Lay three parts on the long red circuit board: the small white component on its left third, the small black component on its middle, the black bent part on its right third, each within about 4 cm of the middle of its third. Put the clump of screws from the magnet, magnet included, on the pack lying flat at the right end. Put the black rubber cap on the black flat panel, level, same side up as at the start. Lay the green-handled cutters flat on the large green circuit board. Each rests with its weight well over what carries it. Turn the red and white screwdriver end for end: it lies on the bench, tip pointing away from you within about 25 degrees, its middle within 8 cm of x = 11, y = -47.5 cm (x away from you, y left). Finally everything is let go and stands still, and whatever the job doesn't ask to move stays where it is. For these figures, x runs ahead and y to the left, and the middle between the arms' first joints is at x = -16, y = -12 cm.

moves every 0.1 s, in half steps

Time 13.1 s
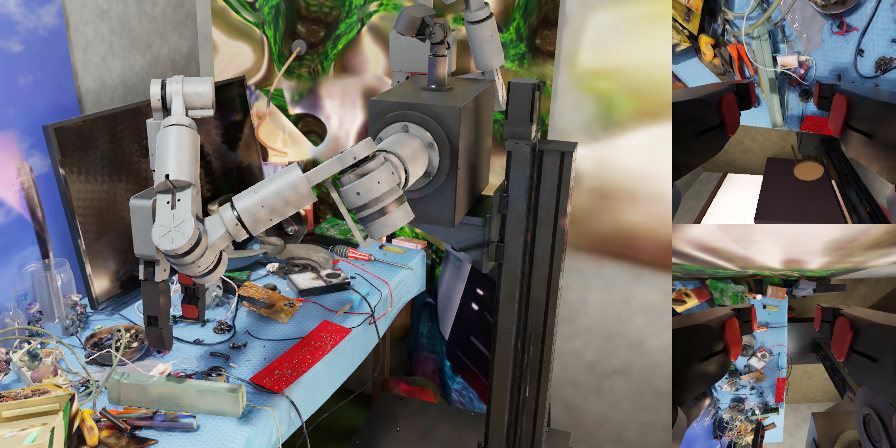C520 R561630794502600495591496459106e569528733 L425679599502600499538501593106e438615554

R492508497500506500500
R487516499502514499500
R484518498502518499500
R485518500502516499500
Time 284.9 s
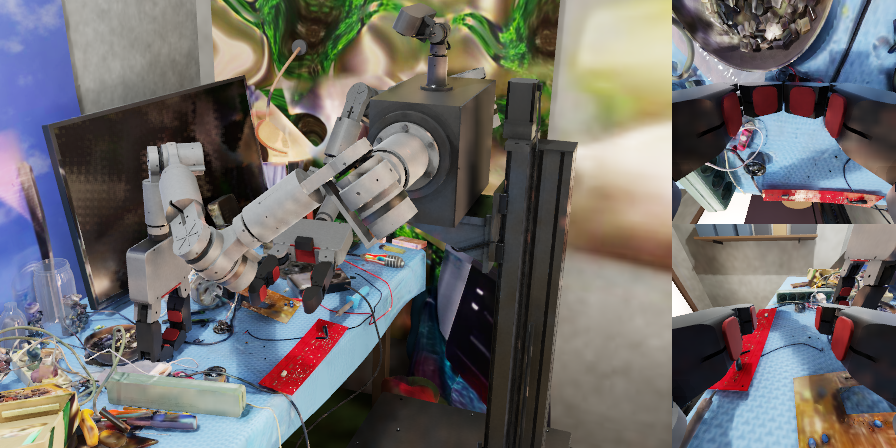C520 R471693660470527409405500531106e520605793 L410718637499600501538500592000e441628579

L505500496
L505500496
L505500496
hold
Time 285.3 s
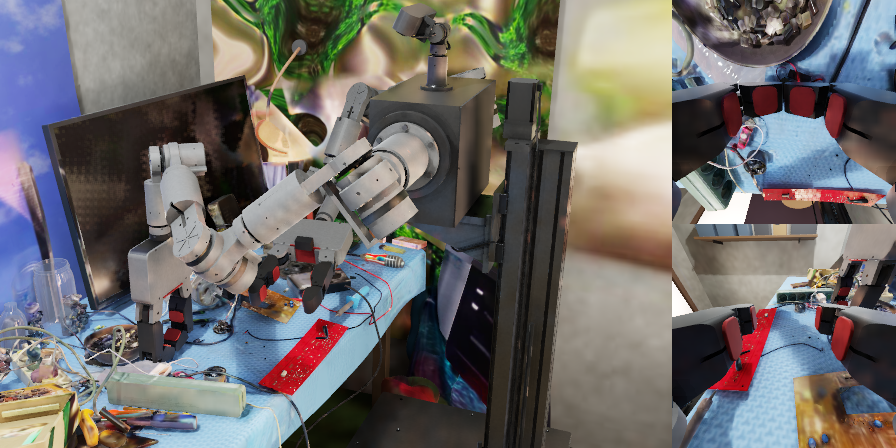C520 R471693660470527409405500531106e520605793 L411718636499600501538500592000e441629578

hold
L503500497
L505500496
L503500497
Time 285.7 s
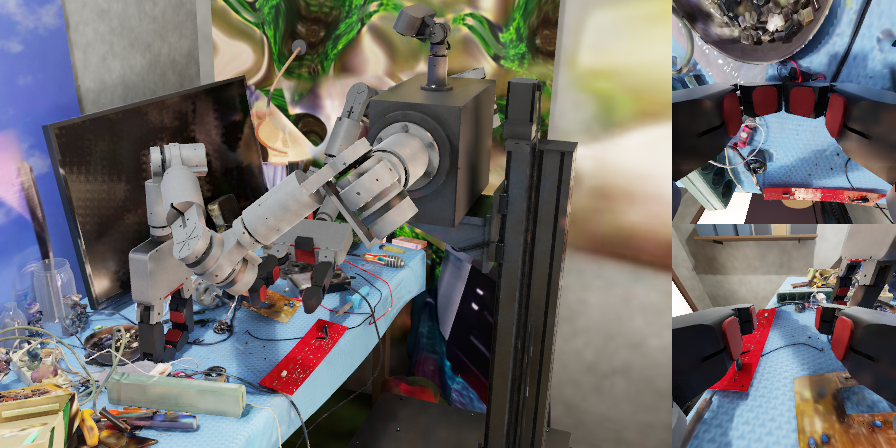C520 R471693660470527409405500531106e520605793 L411718636499600501538500592000e441629577

L503500497
hold
hold
L500504500
L500504500
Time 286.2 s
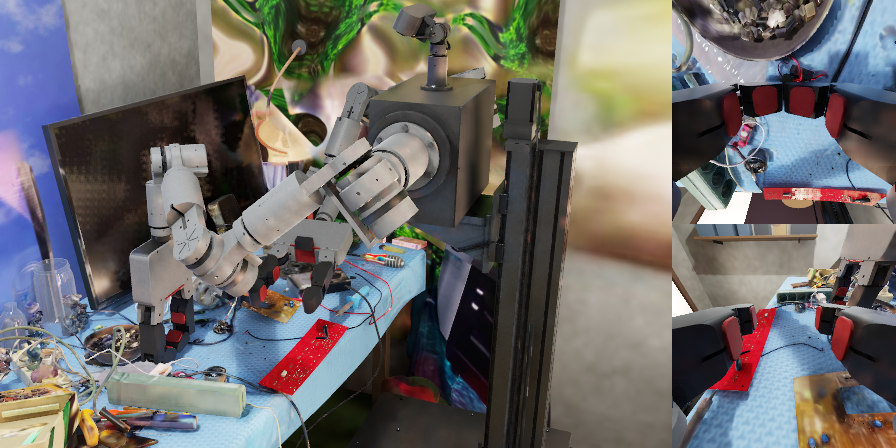C520 R471693660470527409405500531106e520605793 L412719635500600500538500592000e441629577

hold
L502502499
hold
hold
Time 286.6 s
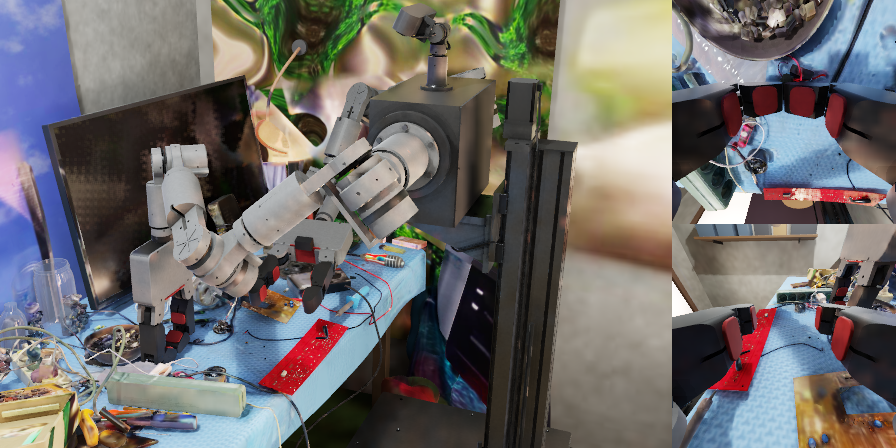C520 R471693660470527409405500531106e520605793 L412719635499600500538500592000e441630577

hold
hold
L500502500
L498504501
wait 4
L506500498
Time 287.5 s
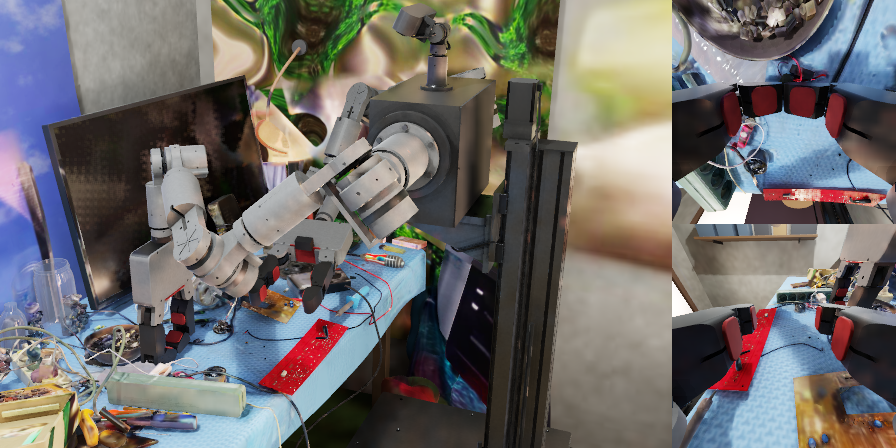C520 R471693660470527409405500531106e520605793 L412719635499600501538500592000e441630577

L509498496
L507500497
L507500497
L507500497
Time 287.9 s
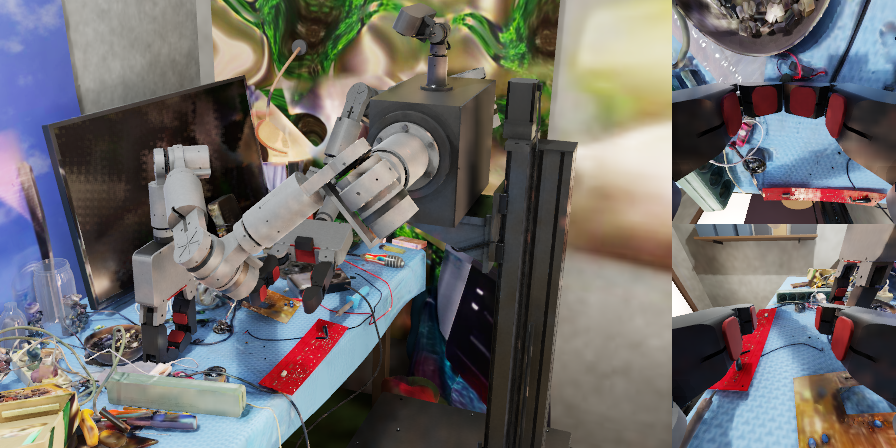C520 R471693660470527409405500531106e520605793 L413719635499600501538499592000e441630576

L507500497
L506500498
L504502498
L504500498
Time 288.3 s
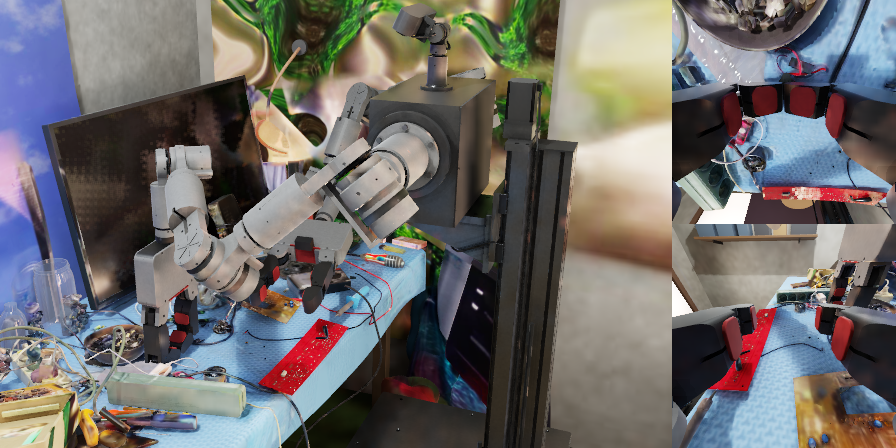C520 R471693660470527409405500531106e520605793 L414719635499600501538499592000e442631575

L506500498
L506500498
L506500498
L505500496
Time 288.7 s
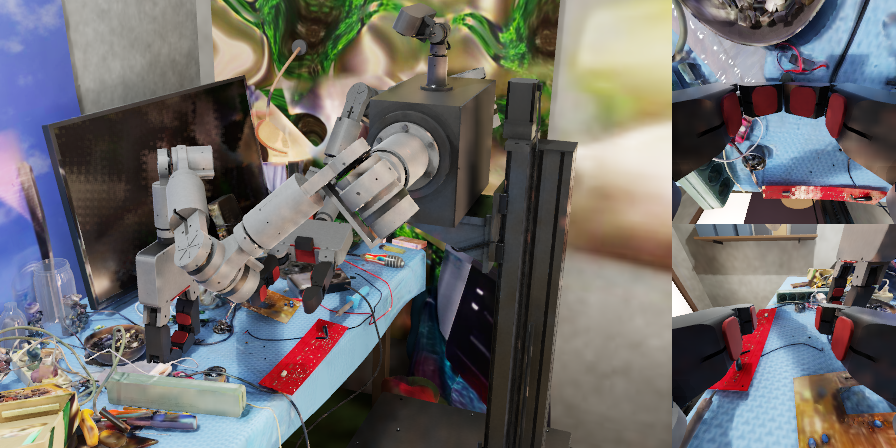C520 R471693660470527409405500531106e520605793 L415719634499600501538499592000e442631575

L506500498
L506500498
L506500498
L506502498
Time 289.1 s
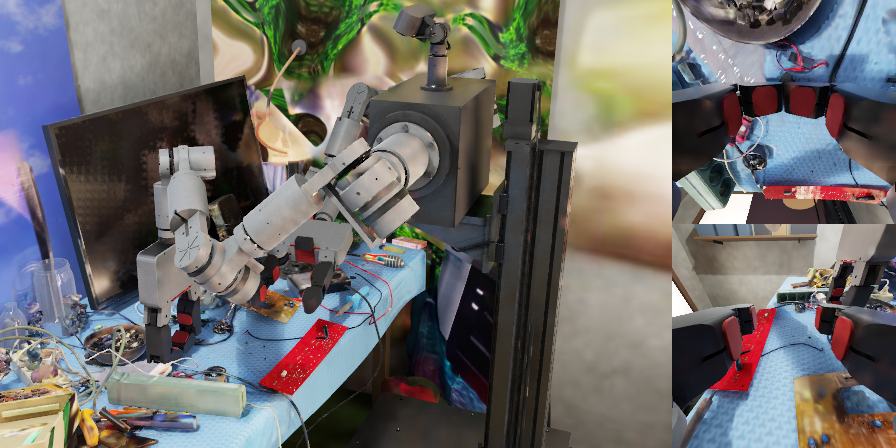C520 R471693660470527409405500531106e520605793 L415719634499600501540499592000e442632574

L507502497
L507500497
L505500496
L506500498
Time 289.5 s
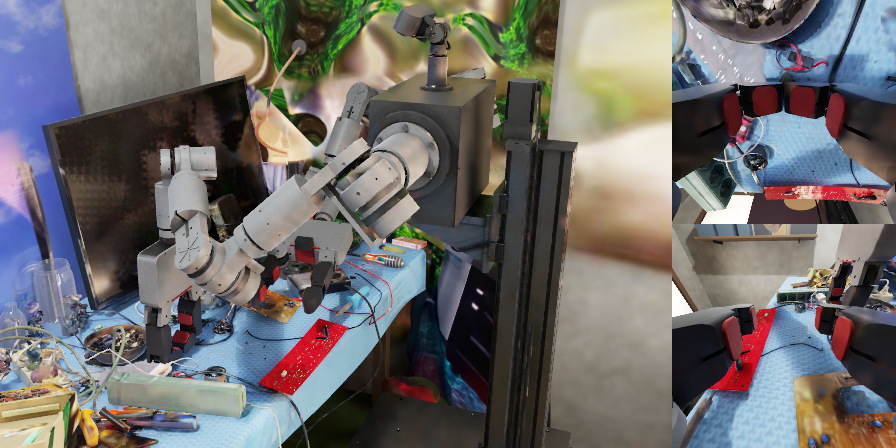C520 R471693660470527409405500531106e520605793 L415719634498600502540499591000e442632574

L506502498
L504502498
L504500498
L505500496
L506500498
L504500498
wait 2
L504502498
L504502498
hold
L510500503500508500500
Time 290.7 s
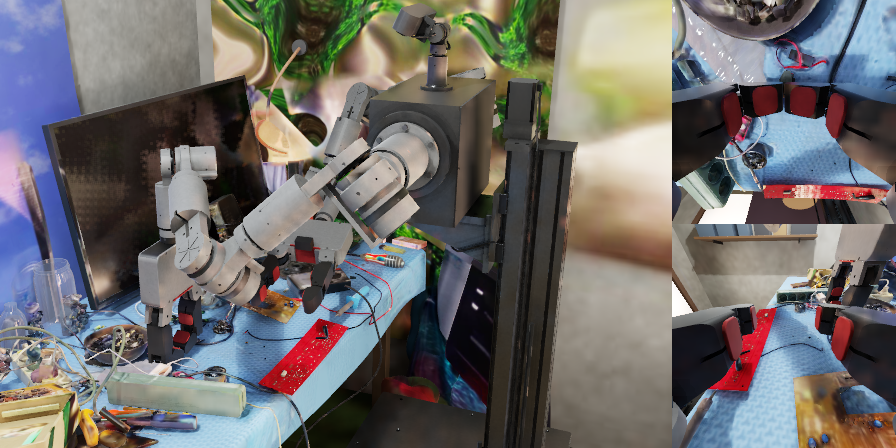C520 R471693660470527409405500531106e520605793 L416719634498600501540499592000e442632574

L516500507500518500500
L518502508499522498500
L517502510499522498500
L517500510499524498500
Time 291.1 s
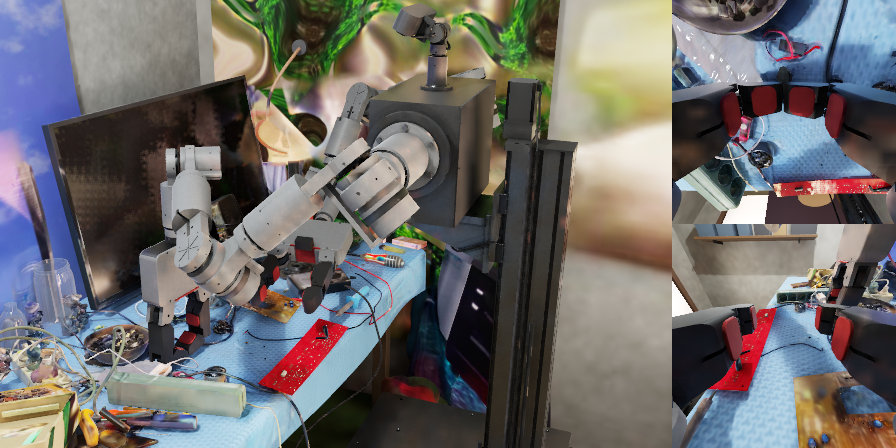C520 R471693660470527409405500531106e520605793 L419719634499600500553500585000e442632574

L518500508500524500500
L517500506500526500500e506512509
L517500504500528500500e506512510
L516500502500532500500
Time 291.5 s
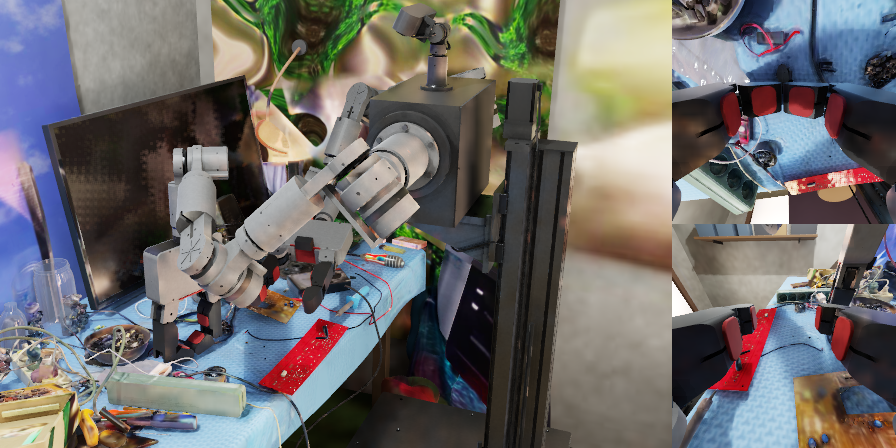C520 R471693660470527409405500531106e520605793 L423719636500600500569500572000e443633575

L512500502498536501500
L512500502500538500500
L513500499500538500500
L512500497500536500500e507512501
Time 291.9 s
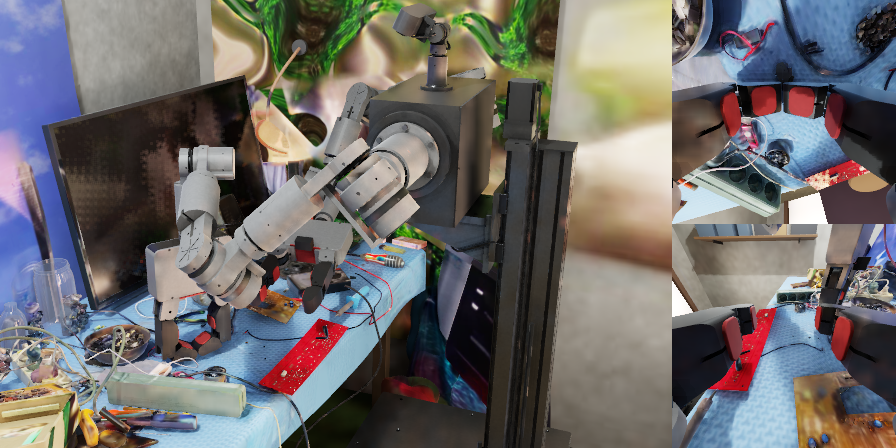C520 R471693660470527409405500531106e520605793 L426719636500600500586500550000e442633574

L513500499500536500500e508516503
L512500497500536500500
L514500497500538500500
L513500495500538500500
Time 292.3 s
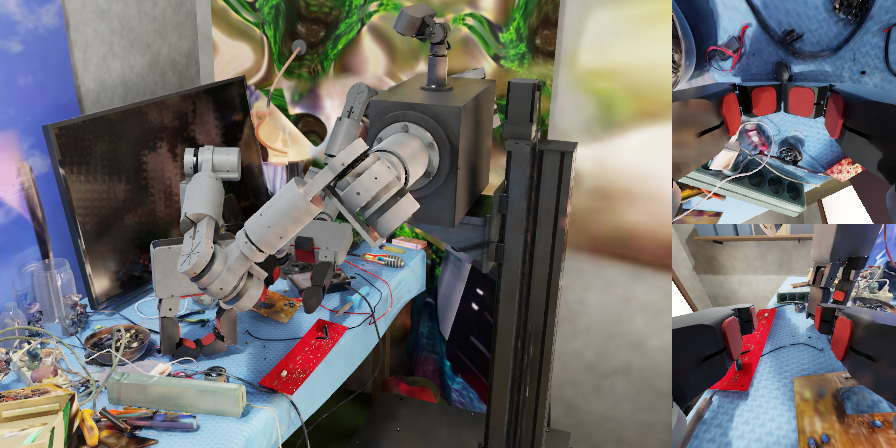C520 R471693660470527409405500531106e520605793 L429719635499600500597501525000e443634574

L511500495500536500500e506512500
L511500495500536500500e508514503
L511502495500536500500
L511502495499538498500
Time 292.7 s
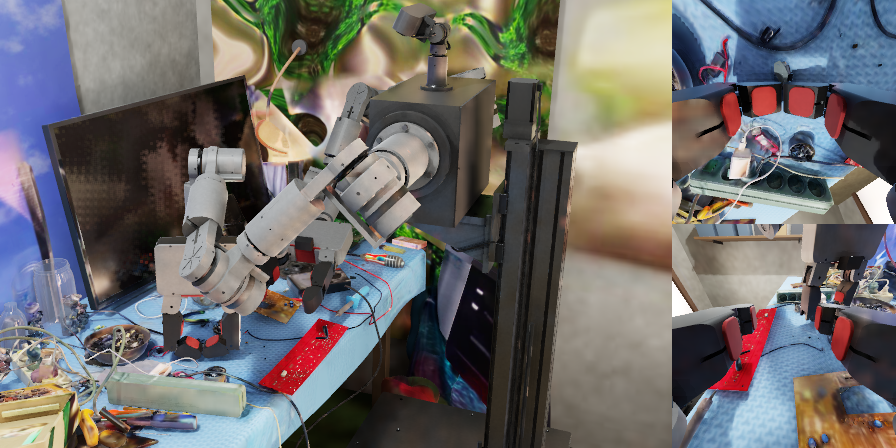C520 R471693660470527409405500531106e520605793 L431719634499600501600501498000e444636573

L509500494499536498500
L505500496500520500500e508512503
L505500496500518500500e510518504
L507500497500524500500
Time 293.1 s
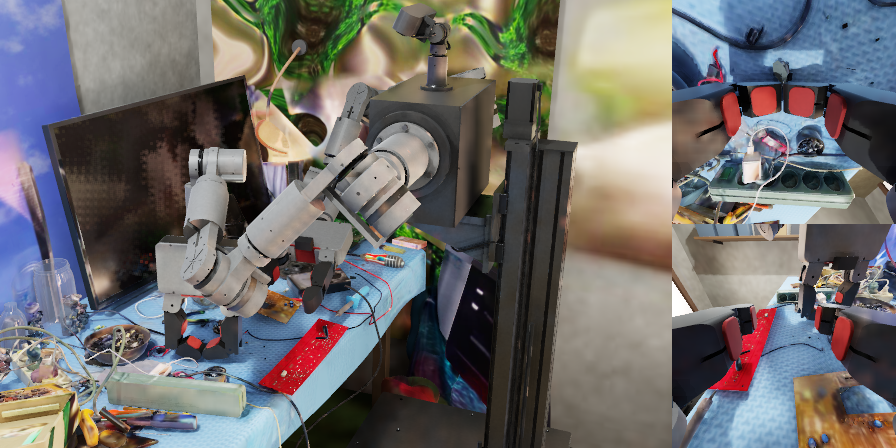C520 R471693660470527409405500531106e520605793 L431719634500600501598501482000e444637572

L507500497500524500500
L507500497500522500500
L505500496500520500500
L505500496500520500500e507512501
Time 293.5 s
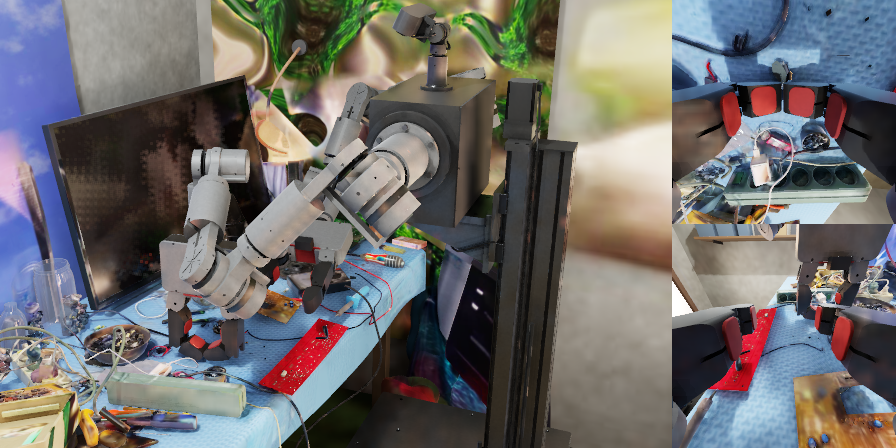C520 R471693660470527409405500531106e520605793 L433719633499600500593501464000e444637571

L503500497500518500500e509516505
L503500497500516500500
L506500498500516500500
L506500498500516500500
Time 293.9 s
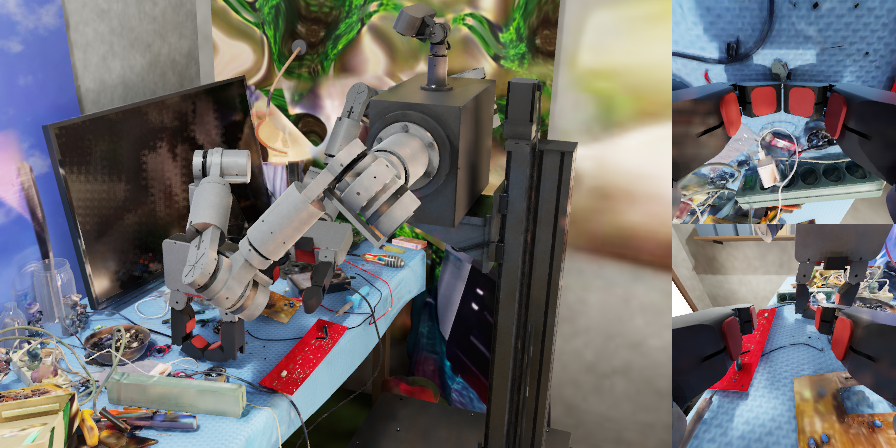C520 R471693660470527409405500531106e520605793 L434719632500600501588501453000e445638571

L503500497500516500500
L503500497500512500500
L503500497500514500500e507512506
L504500498500516500500e507514508
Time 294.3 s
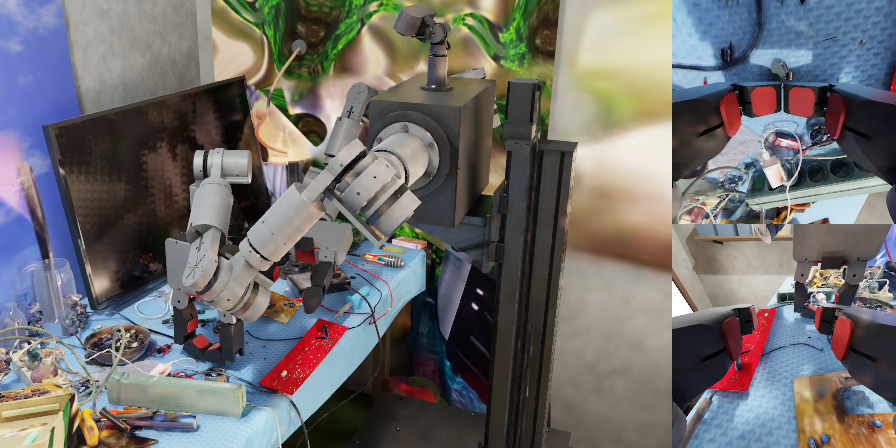C520 R471693660470527409405500531106e520605793 L434719631499600501583501445000e445639571

L505502496500516500500
L506500498500518500500
L504500498500514500500
hold
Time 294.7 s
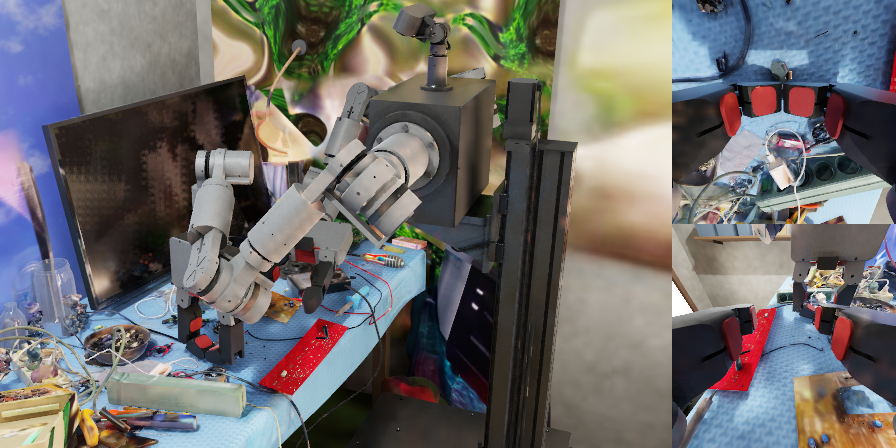C520 R471693660470527409405500531106e520605793 L435719631499600501576501435000e446639571

hold
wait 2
L500496500
L502492499
L500490500
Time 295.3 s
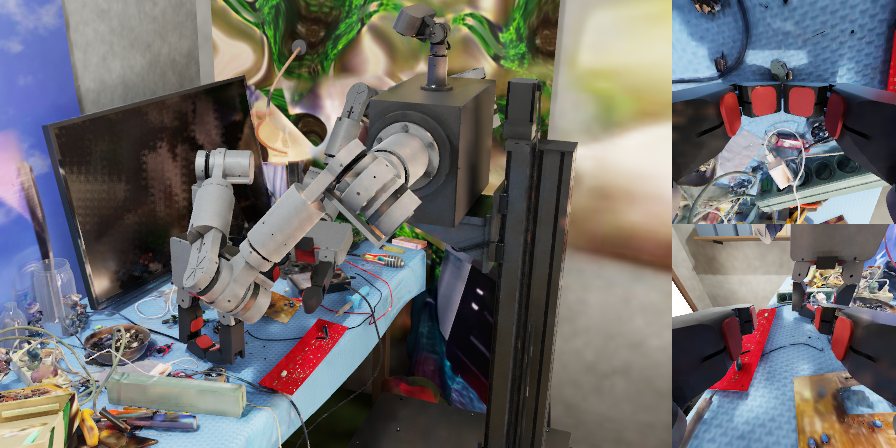C520 R471693660470527409405500531106e520605793 L436719631500600500576500435000e446639571

L500490500
L502494506e504506516
L505498511e506510521
L505500511
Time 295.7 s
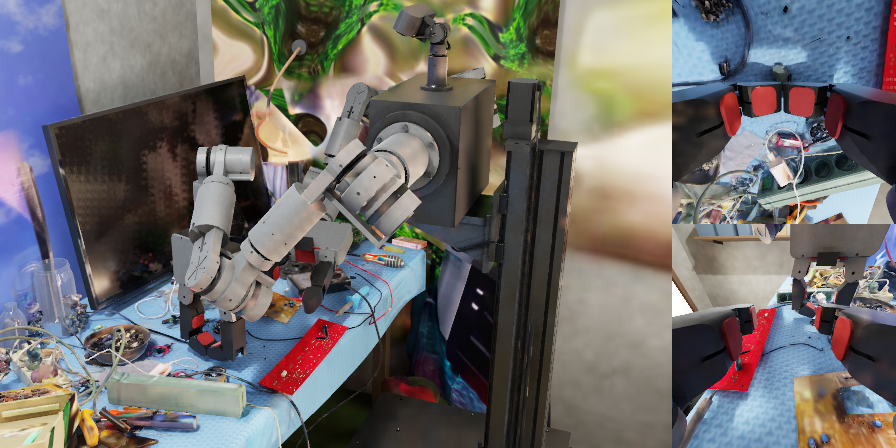C520 R471693660470527409405500531106e520605793 L436717632500600501576500435000e446640573

L505500511
L504500509
L504500509
L502500506
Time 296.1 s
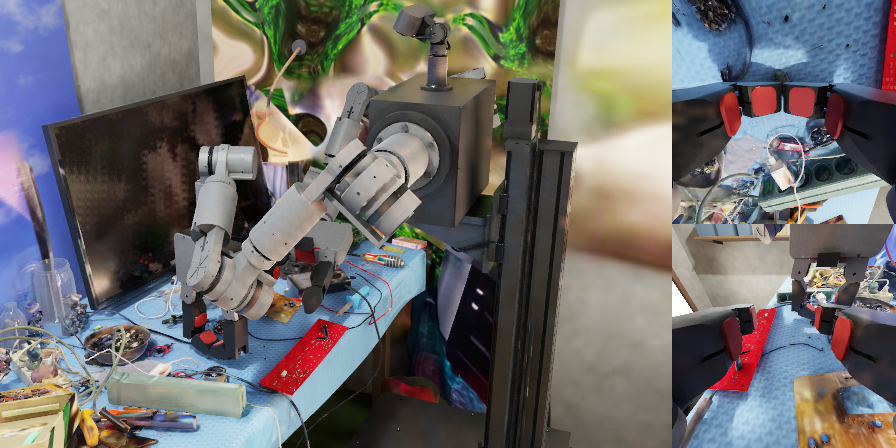C520 R471693660470527409405500531106e520605793 L437718634500600501576500434000e446640575

L502500506
L502500506
L502500506e506506515
L500498506e506506515
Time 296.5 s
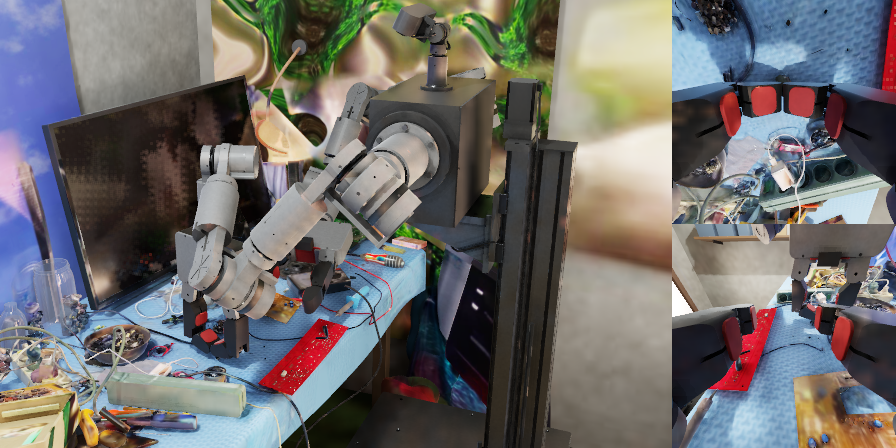C520 R471693660470527409405500531106e520605793 L438717635500600501576500435000e447641576

L502498506
L502500506
L502500506
L502500504
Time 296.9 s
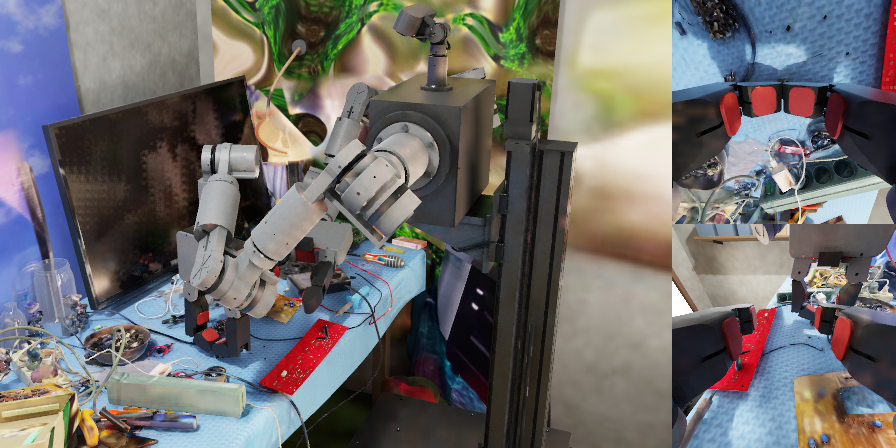C520 R471693660470527409405500531106e520605793 L438717636500600501576500435000e447641577

L502500504
L500500506
L500500506
L502500504
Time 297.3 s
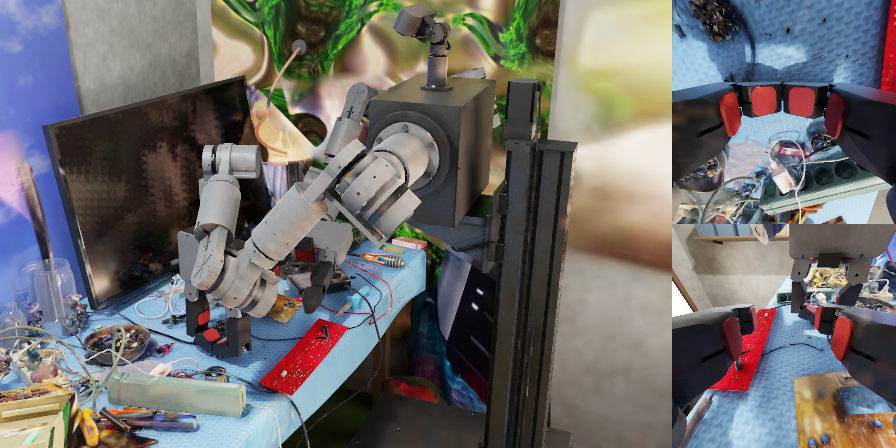C520 R471693660470527409405500531106e520605793 L439718636500600500576500435000e448641578

L502500504
L502500506
hold
hold
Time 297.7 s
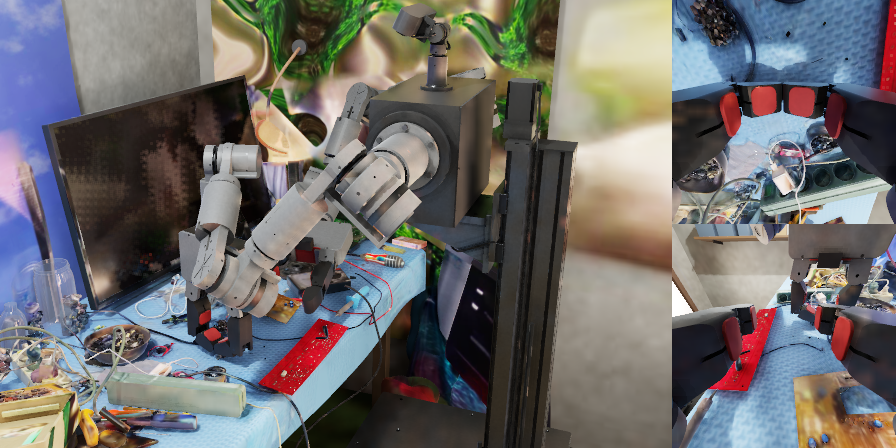C520 R471693660470527409405500531106e520605793 L439718637500600500576500435000e448641579

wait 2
L498500501
L500504500
L500504500
L500504500
L500504500
